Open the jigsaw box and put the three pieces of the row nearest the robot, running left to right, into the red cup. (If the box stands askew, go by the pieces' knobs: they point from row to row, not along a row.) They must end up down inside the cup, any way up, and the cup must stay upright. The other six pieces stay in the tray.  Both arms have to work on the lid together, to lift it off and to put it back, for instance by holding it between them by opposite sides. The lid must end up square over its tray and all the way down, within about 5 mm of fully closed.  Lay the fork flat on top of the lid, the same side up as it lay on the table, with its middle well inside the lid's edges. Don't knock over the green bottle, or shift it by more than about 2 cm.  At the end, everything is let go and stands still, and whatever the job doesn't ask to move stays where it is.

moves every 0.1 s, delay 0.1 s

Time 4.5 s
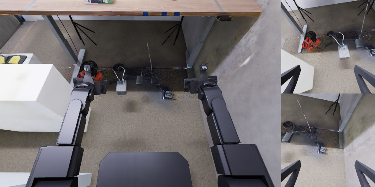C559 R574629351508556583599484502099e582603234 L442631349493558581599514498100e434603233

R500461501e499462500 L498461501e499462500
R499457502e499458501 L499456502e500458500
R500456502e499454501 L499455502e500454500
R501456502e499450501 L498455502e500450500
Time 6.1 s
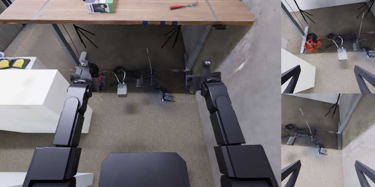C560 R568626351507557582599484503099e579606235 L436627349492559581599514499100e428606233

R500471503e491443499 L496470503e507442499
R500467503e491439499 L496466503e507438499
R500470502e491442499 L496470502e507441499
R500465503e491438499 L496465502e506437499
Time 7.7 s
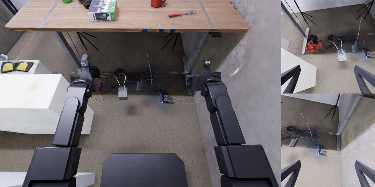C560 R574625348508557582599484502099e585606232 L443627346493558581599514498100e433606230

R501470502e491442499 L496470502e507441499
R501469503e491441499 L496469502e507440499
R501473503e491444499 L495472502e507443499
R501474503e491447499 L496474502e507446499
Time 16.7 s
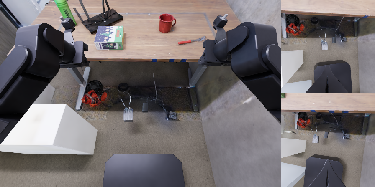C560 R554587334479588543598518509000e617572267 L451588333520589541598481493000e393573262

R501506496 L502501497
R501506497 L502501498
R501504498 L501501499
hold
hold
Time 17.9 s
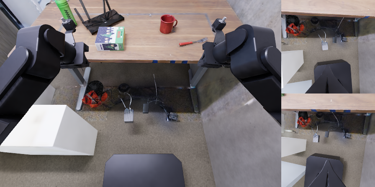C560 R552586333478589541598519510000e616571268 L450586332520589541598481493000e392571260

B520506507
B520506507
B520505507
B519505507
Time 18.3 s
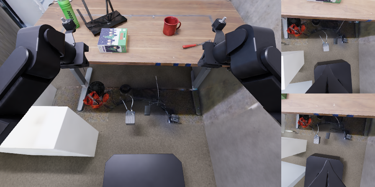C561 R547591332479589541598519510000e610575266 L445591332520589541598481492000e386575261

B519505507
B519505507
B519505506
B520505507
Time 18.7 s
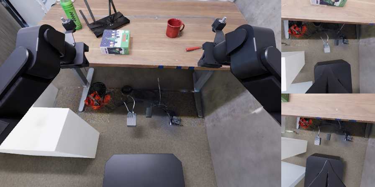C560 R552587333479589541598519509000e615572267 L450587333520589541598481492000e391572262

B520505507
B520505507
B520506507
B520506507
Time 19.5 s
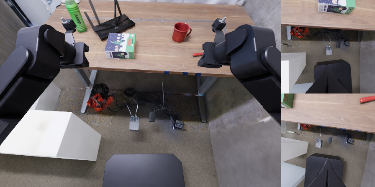C560 R553587333479589541598519510000e616572267 L451587332520589541598481492000e392572261

B519505507
B519505507
B520505507
B520505507
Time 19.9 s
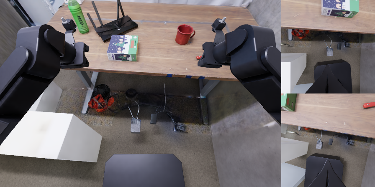C561 R552589334478589541598519511000e616573269 L450589332520589541598481493000e392573261

B520506507
B520506506
B520506506
B520505506
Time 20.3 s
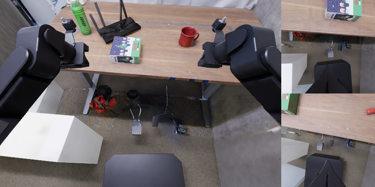C560 R553585333479589541598519509000e616569267 L451585332520589541598481492000e393570261

B520505507
B520505507
B520505507
B519505507
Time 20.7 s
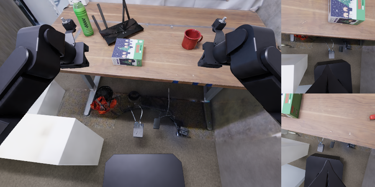C560 R558587334478589541598519510000e622572268 L456587332520589541598481493000e399572261

B519505507
B519505507
B520505507
B520505507
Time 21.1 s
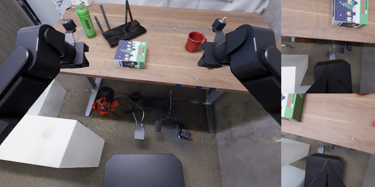C560 R557590333479589541598519510000e620574268 L455590333520589541598481492000e397575262

B520505507
B520506507
B520506507
B520506507
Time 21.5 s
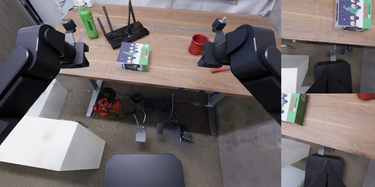C560 R552589332479589541598519510000e615573266 L450589331520589541598481493000e392573260

B520505507
B520505506
B520505506
B520505507
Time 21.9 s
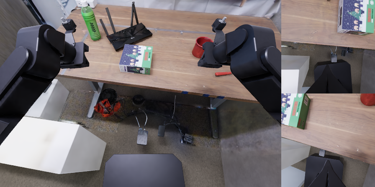C560 R552587332479589541598519510000e615571266 L450587331520589541598481492000e392572260

B520505507
B520505507
B520505507
B519505507
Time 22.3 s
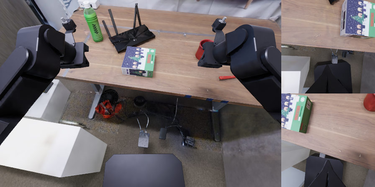C560 R556587331478589541598519510000e619571265 L454587329520589541598481493000e396572258

B519505507
B519505507
B520505507
B515504505
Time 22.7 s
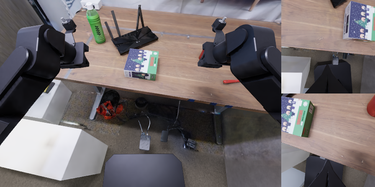C560 R550590336479589541598519510000e614574270 L448590335520589541598481493000e390575264

B510503502
B506502501
hold
hold
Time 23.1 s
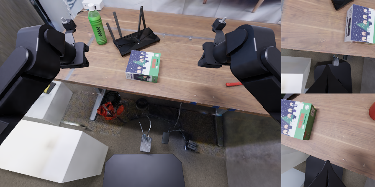C560 R554582332479589541598519509000e617567266 L452582331520589541598481492000e394567261

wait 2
R495504505 L506505506500501500500
R490509510499501501500 L512510513499502499500
R481519518498503501500e485499520 L524519523497504498500e512496523
R472524524498504502500e479500527 L529524533497505498500e516493531
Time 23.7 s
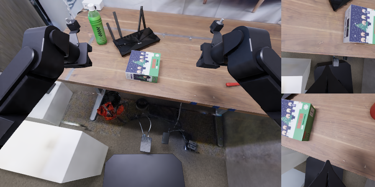C560 R552587334479589541598520507000e614568268 L458586335525588540597479488000e397568264

R470525529498503501500 L527526538498505501500
R468527530498505502500 L530531537496505499500
R467531529497505502500 L533534536495505498500
R468529531497505502500e465504525 L530532538495504499500e530495532
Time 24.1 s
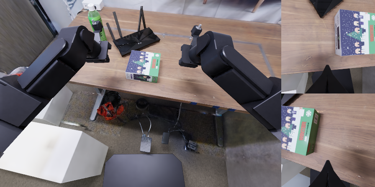C560 R541596344479589540597523502000e605570276 L469594348528588537595478479000e405567274

R474525530498505501500e469500523 L526530536496504499500e528491531
R478522528498504500500 L522527536497504501500
R482518520498504501500 L516524525496501500500
R485514513498503501500 L512518518496500500500
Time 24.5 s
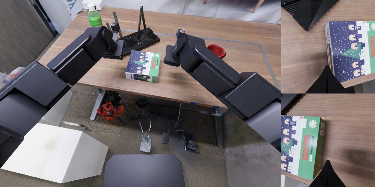C560 R531606354479589540597524495000e594572282 L481604361533589532593475472000e416566284

R492504509 L504510509
R496499505 L499504505
R496496504
R496496503
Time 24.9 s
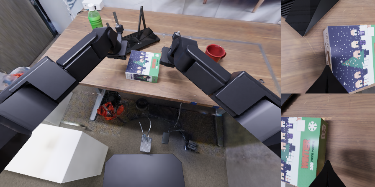C560 R529609356480590539597524493000e589573284 L482607365533589530593475473000e420565288

R496496503
R496496503
R496497503
R498498502
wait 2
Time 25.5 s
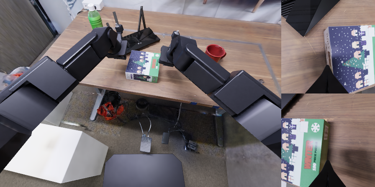C560 R529608357480590539597525493000e588573284 L483607365533590530593475473000e421565288

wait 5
R499510501 L501510500
R497520502 L501521500
R495525500 L502526497499501500500
R493525497498501501500 L502527494
R492520495 L505520493
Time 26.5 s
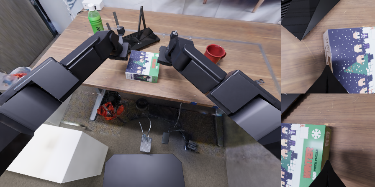C560 R527611360479588542597525494000e587574285 L484612366534588532592475471000e422566288

R490513494 L509511493
R488506497 L512504494
R486504498 L513503494
R488504497 L513503494
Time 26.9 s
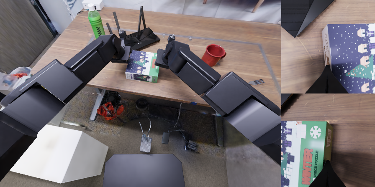C560 R525615360480589541596526491000e584575284 L485615366533589531593475474000e424567288

R488503496 L513503494
R488502496 L513503493
R489502496 L513503493
R489502495 L513503493
R489502495 L512503493
R489502495 L513503493
R489502495 L512503493
R489492496 L512493494
R489482497 L512484495
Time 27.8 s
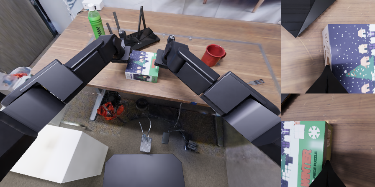C560 R525615360480590540596526490000e583575285 L485615366532590530593475475000e424567288

R490471500 L512470498501503499500
R490460502503497500500 L511459500503503499500
R489451501504496500500 L511448502505503499500
R487447499504496500500 L509445500504503498500
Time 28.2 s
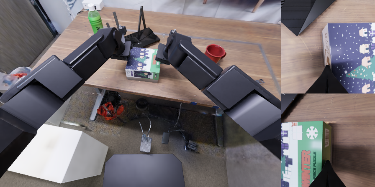C560 R526607360481591537596525487000e585571288 L486607365531591528594475477000e424565290

R497453495505495500500 L519451495504504498500
R507461491505495500500 L529459491504503498500
R528483482503496500500 L551479482504504499500
R545497479502497499500e549492477 L567493477503505499500e533502512
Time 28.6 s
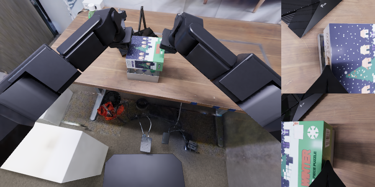C560 R530590359480589540596525492000e594564289 L490592364530590531595476479000e426561294

R553505475e554493469 L577500470501507498500e540503512
R553508472 L576499470501507498500
R547509471 L570497474502505498500
R545508472 L569499474502505498500
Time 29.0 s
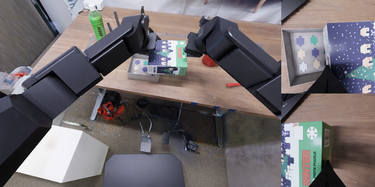C560 R556592351481590540597525491000e612560277 L515594356531590530594475477000e441562297

R545509474 L567505473501504499500
R542512474 L564510473500504499500
R526523479 L548523477499504499500e534508495
R510532484 L532532482499503499500e523512491
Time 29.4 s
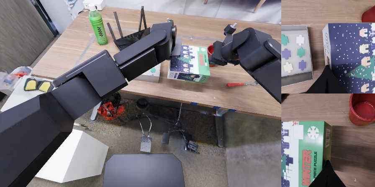C560 R577596345482589542597524490000e624560263 L537597350532589533593475474000e455565298

R494540489498497502500 L515539487
R492543491498498502500 L512541487498502499500
R489537493498498502500 L509534489497502499500
R488531492497498502500 L509526490497502499500
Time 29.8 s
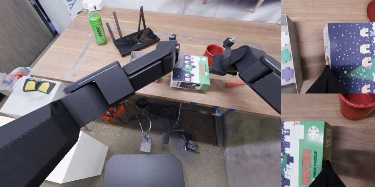C560 R577610343481589541597524491000e625563258 L537612349531590532594476474000e459569295

R490522495 L510516492
R490520494 L511514491
R489515492 L510509490498501498500
R488510492498498501500 L510505490498501498500
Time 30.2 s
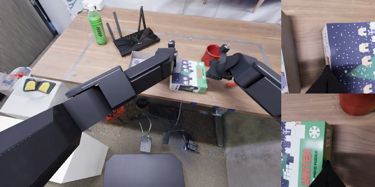C560 R578615344482589541596524490000e623565257 L538616349532589533594477473000e460571293

R487506493499497501500 L509504490498501498500
R487506493499497501500 L509504490498502498500
R487506493499497501500 L509504490498502498500
R487506493499497501500 L509504490
R487506493499497501500 L509504489
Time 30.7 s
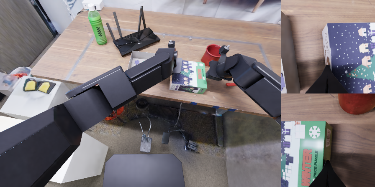C560 R578615344482589542596524490000e623566257 L538616349532589532593476473000e460571293

R487506493499497501500 L509504489
R493505497500499501500 L505504495499501499500
R500504500500500500500 L501504500500500500500
R507505497 L492504500
R513504495 L485502501
R518499493 L480497502
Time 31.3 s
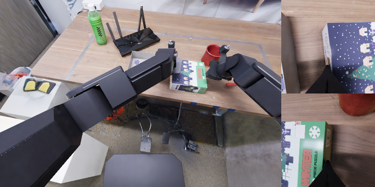C560 R578615344480588542596526492000e624565257 L538616350532589533593477473000e460571293

R521496491 L477492503
R519480491 L476475505
R514467492 L480459505
R492460498499499498540 L471452511504500498500
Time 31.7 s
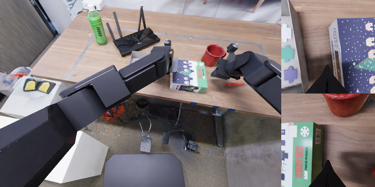C560 R586610342481590540596525489000e627561256 L532610349531591529594476474000e453569294

R473461503498499497540 L459457513504501498500
R446472509497497496532 L433479514
R428490507493496497511 L421492517
R420499506491495498500 L416495516
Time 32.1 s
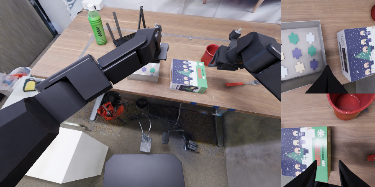C560 R576599344486593534597520484040e624558265 L518600353533589530592475471000e440565296

R428498507492496496500 L419495514500498500500
R436497509492498494500 L421495512
R438499509492499494500e451477554 L420497512
R437500509492499494500e447473551 L425498510500498500500
